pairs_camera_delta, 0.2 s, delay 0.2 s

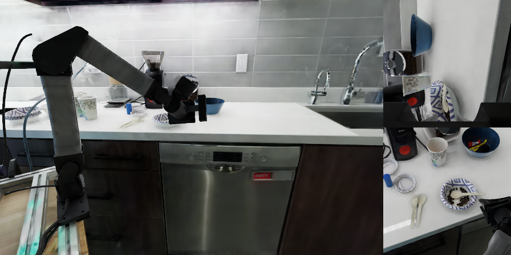R -66 -43 776, 20 14 97, 3 99 -15, 30. Camera 300, -1 -94 -35

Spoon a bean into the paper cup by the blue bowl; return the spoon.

position x=+25 y=+1 z=+27 rotation rx=+15.0 ry=+1.3 rz=-5.6 grip=-1
